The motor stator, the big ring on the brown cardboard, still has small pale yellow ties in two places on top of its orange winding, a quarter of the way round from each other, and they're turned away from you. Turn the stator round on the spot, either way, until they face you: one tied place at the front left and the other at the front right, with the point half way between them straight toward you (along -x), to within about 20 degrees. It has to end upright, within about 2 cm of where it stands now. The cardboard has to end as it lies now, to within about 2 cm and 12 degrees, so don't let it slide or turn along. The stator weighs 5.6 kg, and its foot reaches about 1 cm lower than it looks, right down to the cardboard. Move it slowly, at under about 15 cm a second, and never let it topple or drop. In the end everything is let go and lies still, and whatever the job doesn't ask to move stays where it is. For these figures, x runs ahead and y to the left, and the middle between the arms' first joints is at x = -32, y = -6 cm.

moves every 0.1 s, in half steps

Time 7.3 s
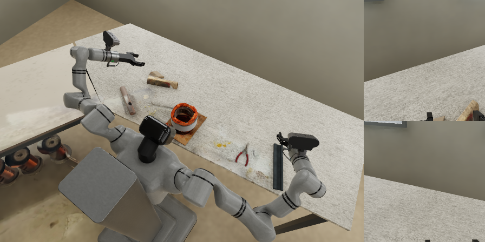C560 R615732367519556580598496479066e566720277 L443734484568558545554501416066e380722409

R486498507498496500500 L507498487496494501500
R470494514494494501500 L515494475492488500500
R452490523490488500500 L523494458489482502500
R443486529488484498500 L527494448485476503500
R436486532486484497500 L530494443485474505500
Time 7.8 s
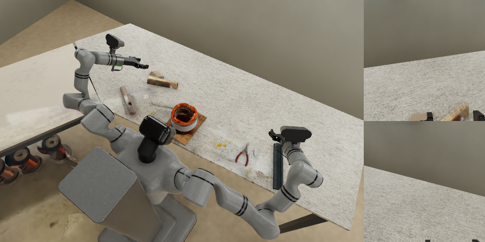C560 R605731371512562577599496487066e569716280 L448732474560563549568491427066e380722409

R434486531486484497500 L530492445487474505500
R452488523490488498500 L523490460493482505500
R452488523490488498500 L523490460491482506500
R441490529488486498500 L527490448485476505500
R450488524490486498500 L525486460493484505500
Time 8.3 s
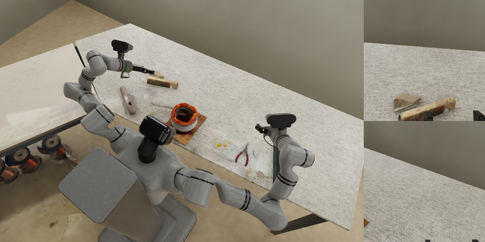C560 R591729378504570571600495499066e573709286 L455730462547571552582485445066e383712416

R452492523490488498500 L525488460493484505500
R443492527488486500500 L529492449487476503500
R450490526490486498500 L527488459493484505500e526414530
R452490527490488498500 L527486459493484505500e528402522
R441496527488486500500 L529488449487476503500
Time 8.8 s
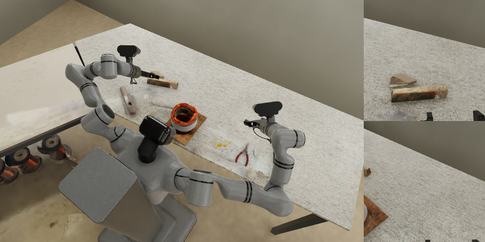C560 R577728384497577564599495511066e576702295 L461730449535579550592480467066e392693424

R452492525492488498500 L527484459493484505500
R452494525490488498500 L527486459493484505500e552414507
R441498527488486500500 L531492447487476503500e566408499
R450492524492488498500 L529486459492484500500
R450496524492488498500 L534488456492486500500
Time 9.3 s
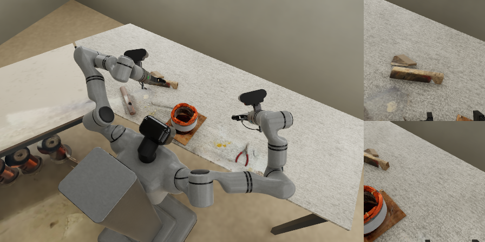C560 R564728390491583556598496521066e577695307 L468728438523585547597480488066e408674427

R441502529488486500500 L532498445485476503500
R450498526490488500500 L532496452489484502500e558450485
R448498526490486500500 L531498451489484502500e551452480
R439504528488486500500 L534496446486476499500
R448502526492488500500 L531500451489484502500
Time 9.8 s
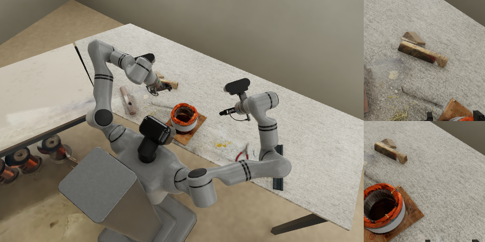C560 R551728397486588546595499532066e574690322 L475729425513591540598481511066e425665424

R448504526492486500500 L529504451489484504500
R441510527488486500500 L530508443485476503500e556474475
R446506524492488500500 L526508452487484501500e538474475
R448508524490488500500 L531506451487484501500
R446514526488486500500 L529510447485478503500
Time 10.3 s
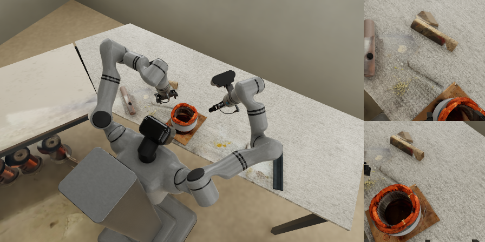C560 R538731403481592535591502542066e568687335 L482730413504595531594486532066e438661419

R446512524492486500500 L527510450487482501500
R459512518492490500500 L518510463489484502500
R466510515492492500500 L517510469491488502500e520490482
R469508514494494499500 L514510472491490502500e516488483
R475508511496494499500 L515506475494492501500
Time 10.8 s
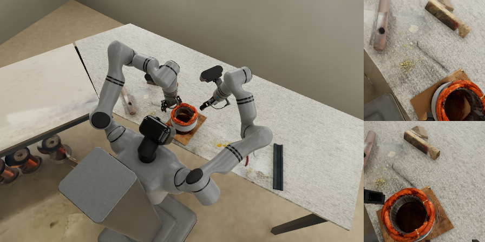C560 R529734407479594528587505549066e561686344 L487733405499597523589490545066e445660415

R484506507 L508504483496494501500
R489504506498498500500e493490505 L507504485496496499500
R489504506496496499500e493488507 L507504487496494499500
R486502507 L507506485496494501500
R484504507498498502500 L507506487496494501500
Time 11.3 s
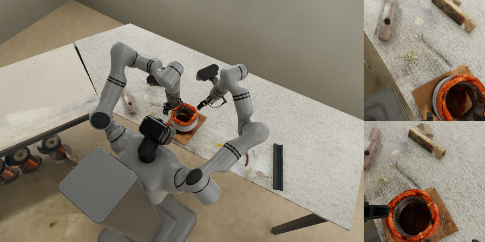C560 R526735408478594524586507551066e558684347 L488734401498598519586492550066e448660414

R487506505498496502500 L507506487e506492491
R491504504 L506504489498496500500e502490490
R495502503 L505500495
L502498498
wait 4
R488522510500500500491 L499522504500500500492
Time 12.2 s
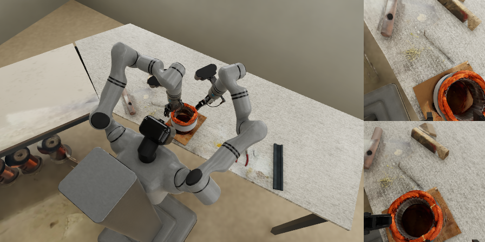C560 R524736409477595524585507552065e557685348 L489735400497598518585493552065e449660413

R478544520500500500491 L500544508500500500492
R471554521498500500494 L498556510500500502494
R471552521 L498558508
R469552522 L499556506
R471552523 L499554506
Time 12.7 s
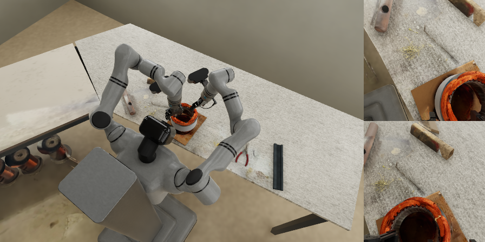C560 R517749415478595523585507552058e554691352 L489748402497598518585493553058e449665416

R481532512 L499534504
R489528506 L499530504
R492532509 L499536506
R493534507 L497536504
R493526505 L500528502
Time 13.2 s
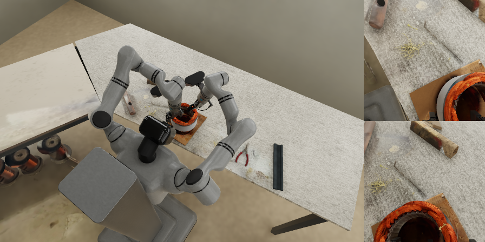C560 R514756418478595523585507552058e552696354 L489756404497598518585493553058e449669418

R495522503 L500524502
R495518503 L498520502
R495516503 L498518502
R498512502 L500514502
R500512502 L498514500
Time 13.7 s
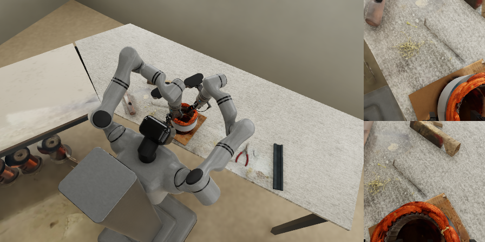C560 R513760419478595523585507552058e551698354 L489760404497598518585493553058e450672419

R497514504 L498516500e498496500
R498514502 L498516502e498496500
R498508500 L502504500
hold
hold
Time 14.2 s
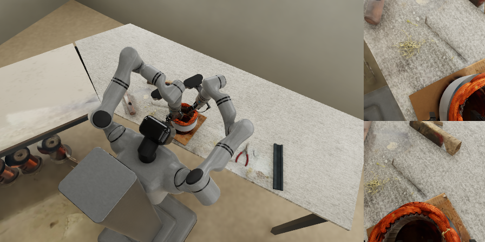C560 R513762419478595523585507552058e551699354 L489762404497598518585493553058e450671419

hold
R500500500500500500460 L500500500500502500460
R500500500500500500460 L500500500500502500460
R500500500500500500460 L500500500500500500460
R500500500500500500473 L500500500500500500474
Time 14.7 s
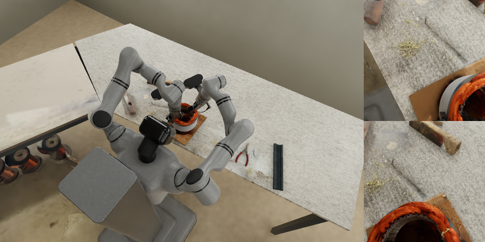C560 R513762419478595523585507552026e551699354 L489762404497598518585493552025e450671419

R500500500500500500475 L500500500500500500475
R500500500500500500475 L500500500500500500475
R500500500500500500475 L500500500500500500475
R500500498500504500490 L500500502500504500490
R503502496500508500490 L497498504500508500490
R504502493500514500490 L496496507502514500490
R506502491498518500490 L496496509502518500490
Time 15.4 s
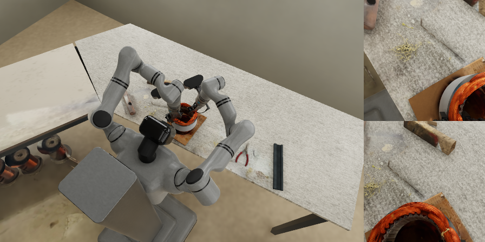C560 R513762419480595525589507546026e552700353 L488762405497598518589494546026e448671420

R509502488498524500490 L496496511502524500490
R510502484496530499490 L497496514502530500490
R510504482496530499490 L499496516500530498490
R510504482496530499490 L499496516500530498490
R508504479496530497490 L501496516502530498490
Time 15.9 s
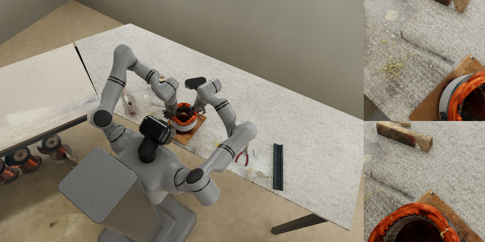C560 R514762416486595528598508521027e553700352 L487762409502598520598494520026e443671422

R508502479496530497490 L501494516502530498490
R508502479496530499490 L503494517502530498490
R506504479496530499490 L503496517502528498490
R504504478496530499490 L505496517502528498490
R502502478496530499490 L505496517502530498490
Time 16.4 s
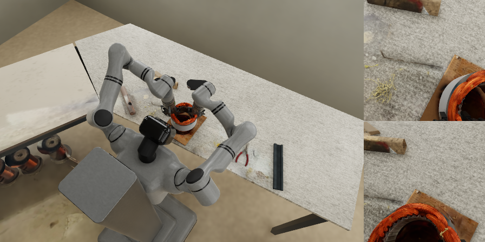C560 R515762412494596529599508492027e553700352 L487762413507598520600494492026e437672425

R501502476496530499490 L505496517502530498490
R499502477496528499490 L505496517502528498490
R498502479496528499490 L507496518503528496490
R496502479496530499490 L507496518503530496490e471516510
R496502481496530499490 L509496518502528498490e473516511
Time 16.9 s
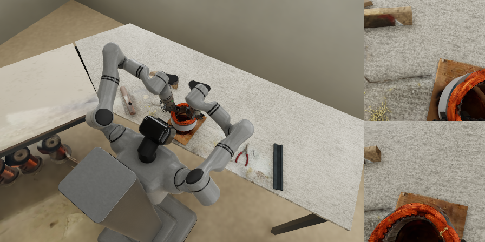C560 R515762408502596527593508464027e551700354 L488761416514597518593494464026e431674427

R494502480496528499490 L509496518502528498490
R492502480496528499490 L510496518503528496490
R490502480496528499490 L510496518503528496490
R490502482496528501490 L512496519503530496490
R488500481498528502490 L512498519503528496490
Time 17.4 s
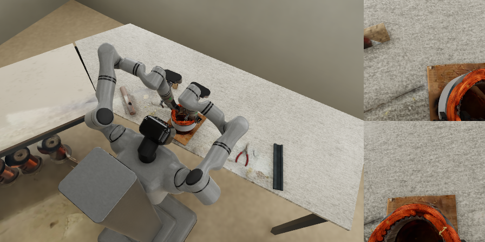C560 R513762404509597524579507439026e546700357 L490761420519597515579494439026e425676429

R487500483498530502490 L514498519501526496490
R485500483498528502490 L515498517501528496490
R485500485498528502490 L515498517503528496490
R482500486497528504490 L515498515503526496490
R482500488497530504490e483480511 L517498516501526496490
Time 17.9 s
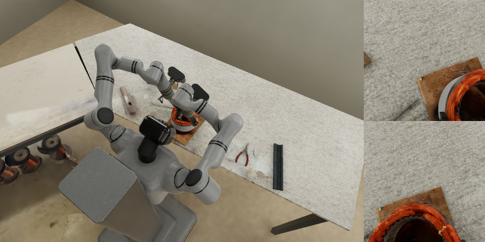C560 R511762401514597519559507420026e541699360 L493761422524596510559494419026e421679429

R480500488497530504490e484474509 L518498514501528496490
R480498490497528504490 L518498512501528496490
R480498490497528504490 L518498510501528496490
R480498490500530502490 L519498508501528496490e501524504
R479498492500530502490 L521498508501528496490e505526505
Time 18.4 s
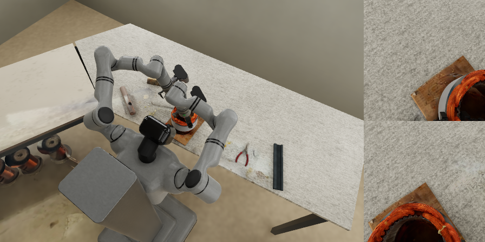C560 R507762398517598513534507406026e536696362 L496761425528596503534494406025e420683430

R481498494500528502490e482478507 L519500506500528498490
R478498496499530504490e482476507 L519500506500528498490
R478496496499530504490 L520500502499528496490
R478496498499528504490 L518500502499528496490
R478496498502528502490 L518500500498530498490
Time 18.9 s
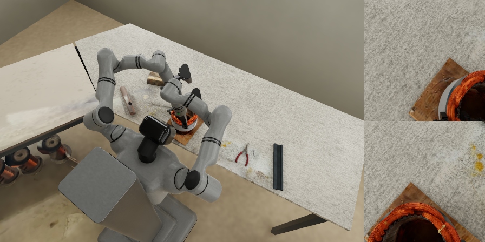C560 R503762397518598508506507400025e531693364 L500761426530595496506493400024e422686431

R480496500502530502490 L521502498498530498490
R482496500500530502490e479480504 L519502496500528498490
R482496500500530502490e481478504 L520502494500530498490
R479494502502530502490 L520502494498532498490
R481496504502530502490 L518502491498530498490
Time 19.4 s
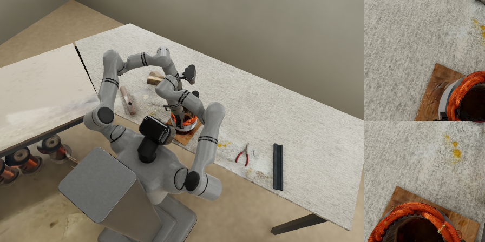C560 R499762398518598503478507403025e526690365 L504761426529595487478494403024e428689431

R483496505502528502490 L518502491498528498490
R483494505502528502490 L518504490498528498490
R489496504502518502490 L512504490498518498490
R489496502502516502490 L510504490498516500490
R487494503502520502490 L513502488498520500490
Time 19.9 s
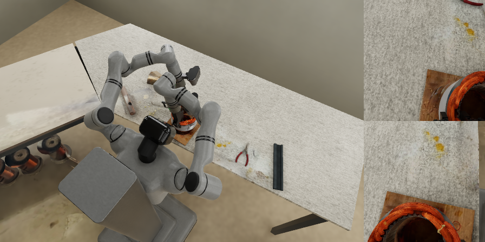C560 R496762399517599500459507409025e522690366 L507761425527594481459494409024e433690430

R489496504500516500490e488486500 L511506488498516500490
R491498502500510500490e492486500 L508508489498510500490
R494498501502506502490 L506506491498506500490
R496498501 L504506491
R496498501 L504506493
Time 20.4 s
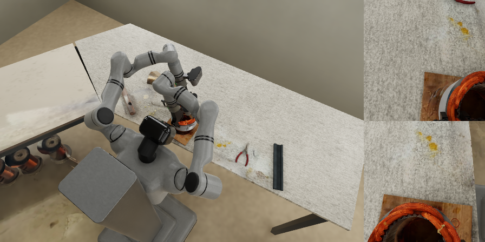C560 R495762399517599499454507412025e520688366 L508761425526594480454494411024e435690429

R496498501 L504506493
R496498501 L504506491
L504506493
L504506493
L504506493
L504506493
L504506493
L504506493
L504506493
L504506493
R498498500500500500540 L504506493498502500540
R498498500500500500540 L504506493498502500540
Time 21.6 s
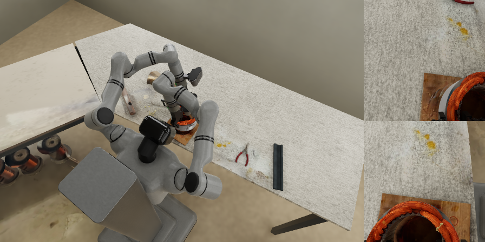C560 R494762399515599499452507412040e520688366 L509761424526594479453494412040e436691429

R502500500500498498535 L501504494498500500535
R506502501500498498515 L500502498498498500516
R506502501
R504502499
hold
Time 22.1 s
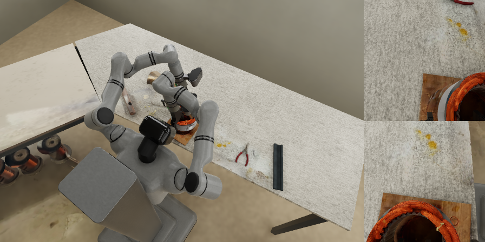C560 R494762399516599499453507412064e520688366 L509761424527594479453493412065e436691429

hold
R498484500 L496486501
R496470501 L493472505
R491448502 L487448514
R488434500 L482434517
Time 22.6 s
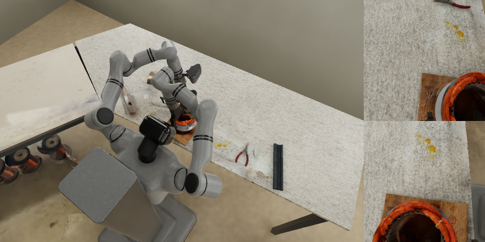C560 R494754399516599499453507412064e518683365 L507755425526594478454492412065e435687429

R485422501 L467422530
R485416501 L453418539
R485418501 L448420542
R485424501 L452424537
R490456500 L473456521
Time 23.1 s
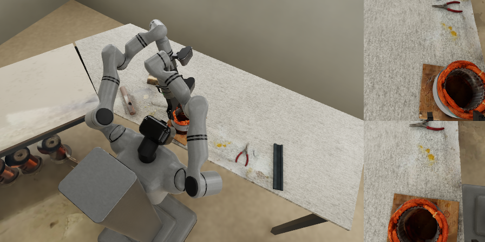C560 R491736399516599499453507412064e509672362 L496737433527594478454493412065e431678428

R494486499 L493484505
hold
hold
hold
hold
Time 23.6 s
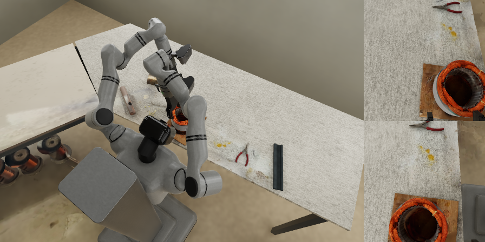C560 R490735399516599500453507412064e508671362 L495736434527594478454493412065e431677428

hold
hold
hold
hold
hold
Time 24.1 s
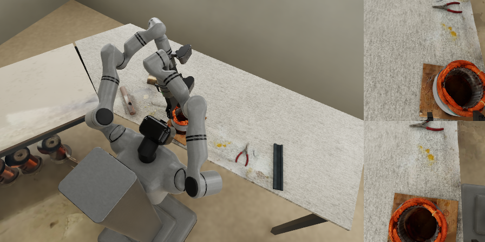C560 R490735399516599500453507412064e508671362 L495736434527594478454493412065e431677428

hold
hold
hold
hold
hold
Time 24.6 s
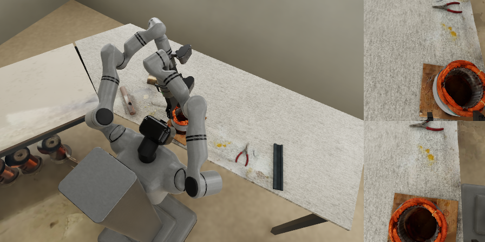C560 R490735399516599500453507412064e508671362 L495736434527594478454493412065e431677428

done
